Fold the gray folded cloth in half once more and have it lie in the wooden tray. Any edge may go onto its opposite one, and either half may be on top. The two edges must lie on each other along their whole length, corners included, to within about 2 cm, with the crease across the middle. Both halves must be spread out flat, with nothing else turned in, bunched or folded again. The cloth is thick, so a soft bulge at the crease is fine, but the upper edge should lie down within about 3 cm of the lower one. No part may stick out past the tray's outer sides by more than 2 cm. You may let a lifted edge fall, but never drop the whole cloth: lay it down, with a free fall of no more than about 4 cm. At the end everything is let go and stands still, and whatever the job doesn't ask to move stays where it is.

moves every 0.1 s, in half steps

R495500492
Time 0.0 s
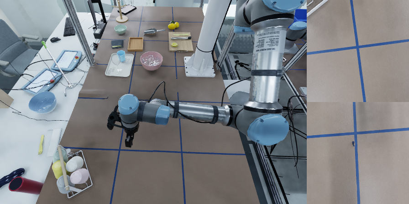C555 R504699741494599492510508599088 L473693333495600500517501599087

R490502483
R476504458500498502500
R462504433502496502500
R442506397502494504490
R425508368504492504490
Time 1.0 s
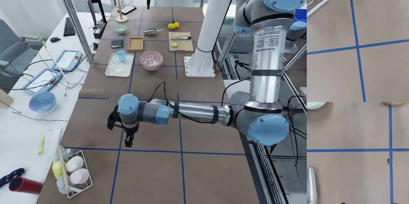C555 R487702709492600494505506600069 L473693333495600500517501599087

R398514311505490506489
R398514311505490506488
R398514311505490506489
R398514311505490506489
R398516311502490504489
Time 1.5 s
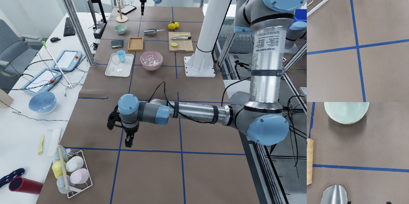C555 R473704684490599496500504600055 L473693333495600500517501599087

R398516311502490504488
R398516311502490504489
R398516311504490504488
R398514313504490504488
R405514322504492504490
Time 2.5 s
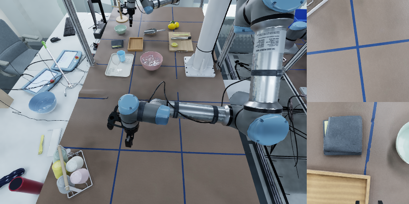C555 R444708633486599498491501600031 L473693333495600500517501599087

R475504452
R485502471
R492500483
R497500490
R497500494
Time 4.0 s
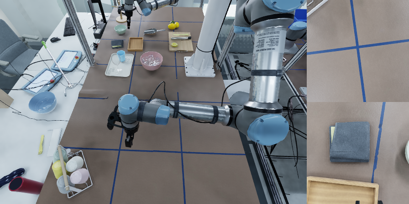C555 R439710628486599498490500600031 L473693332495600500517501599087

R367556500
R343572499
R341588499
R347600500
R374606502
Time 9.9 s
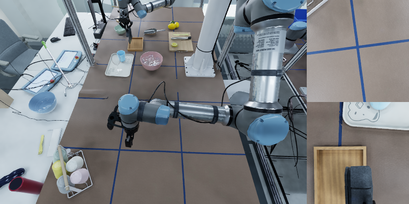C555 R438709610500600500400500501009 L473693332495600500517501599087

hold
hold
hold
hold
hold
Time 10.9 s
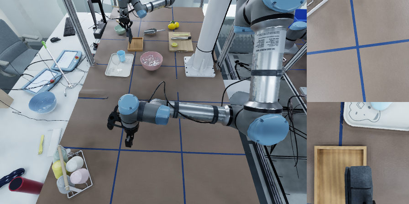C555 R438709610500600500400500500009 L473693332495600500517501599087

hold
hold
hold
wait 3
R502510498
R502518500
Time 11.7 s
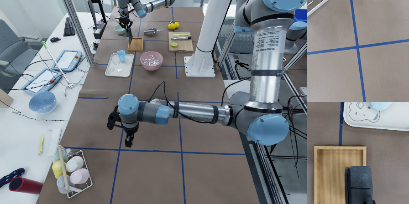C555 R438709610500600500400500500009 L473693332495600500517501599087

R504534500
R506548499
R514556501
R524558504
R543554504
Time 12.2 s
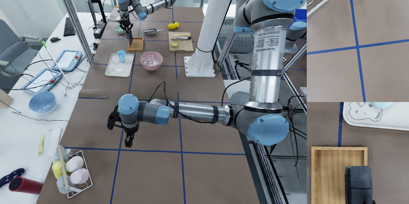C555 R439715609500600500400500499009 L473693332495600500517501599087

R559548505
R577542503
R589540502
R597544501
R601548503
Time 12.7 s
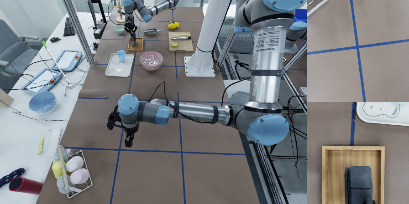C555 R450721609500600500400500500009 L473693332495600500517501599087

R597554503
R591558504
R577558503
R562558502
R542544502
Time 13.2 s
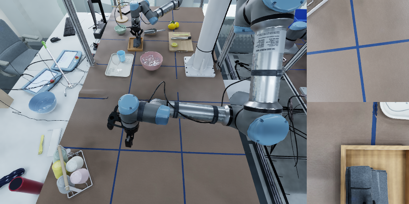C555 R462729610500600500400500500009 L473693332495600500517501599087

R528530501
R516518502
R510512501
R506508501
R504506502
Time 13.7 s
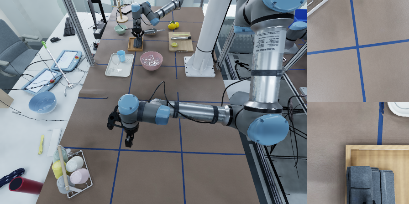C555 R464731609500600500400500500009 L473693332495600500517501599087

R504504502
R502502502
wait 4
R494500501
R488500501
R474502500
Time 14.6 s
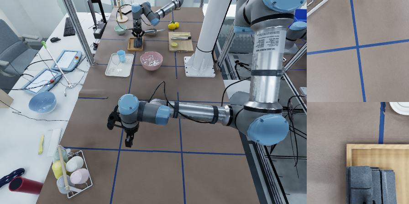C555 R465732610500600500400500500009 L473693332495600500517501599087

R460502500
R448504499
R442508497
R446514499
R450518499
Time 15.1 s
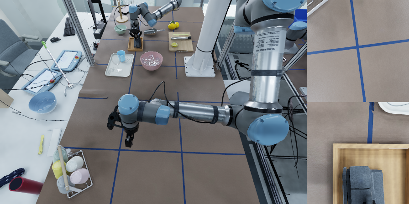C555 R459733610500600500400500500009 L473693332495600500517501599087

R462516500
R470514499
R480508498
R486504499
R492500499
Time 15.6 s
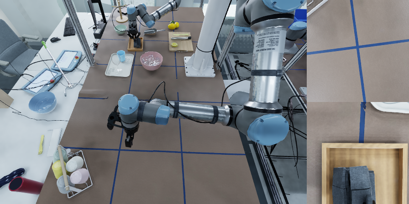C555 R454736610500600500400500500009 L473693332495600500517501599087

R494498499
R496498498
hold
hold
hold
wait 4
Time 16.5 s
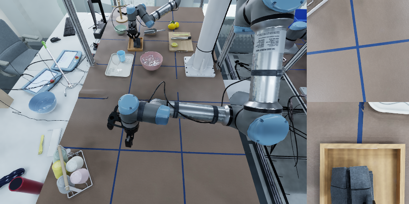C555 R453736610500600500400500500009 L473693332495600500517501599087

R498500500500500500514
R494500501500500500510
R488500501500500500517
R484498501500500500517
R482492500500500500510
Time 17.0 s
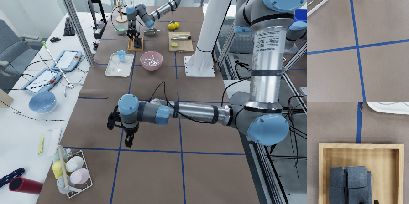C555 R452735610500600500400500500023 L473693332495600500517501599087

R484484499500500500509
R488466503
R493450507
R499426528500500500507
R502408548500500500506
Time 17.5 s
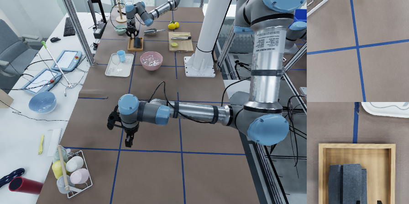C555 R451730611500600500400500499029 L473693332495600500517501599087

R507406580500500500515
R512410605502502500515
R514426609500502500513
R514440605500502500513
R512458583500500500505
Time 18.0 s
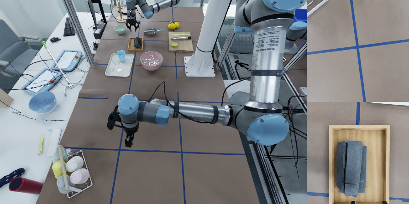C555 R452717624500600500400500500046 L473693332495600500517501599087

R510472563500500500505
R506484542
R504492526
R503496516
R503500510
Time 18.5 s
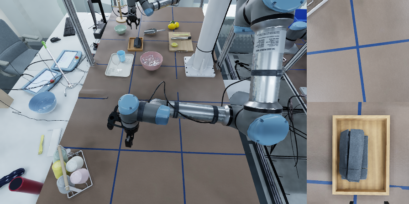C555 R453714630500600500400500500049 L473693332495600500517501599087

R501500506
hold
hold
hold
hold
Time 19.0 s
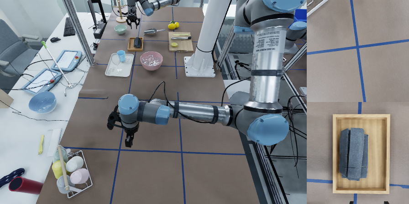C555 R453714631500600500400500500049 L473693332495600500517501599087

hold
hold
hold
hold
hold
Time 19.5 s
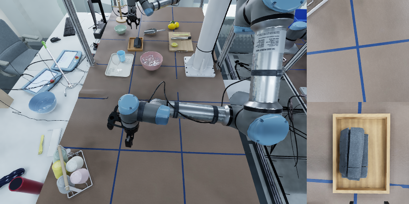C555 R453714631500600500400500500049 L473693332495600500517501599087

hold
hold
hold
hold
hold
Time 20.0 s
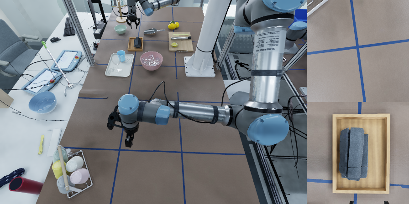C555 R453714631500600500400500500049 L473693332495600500517501599087

done
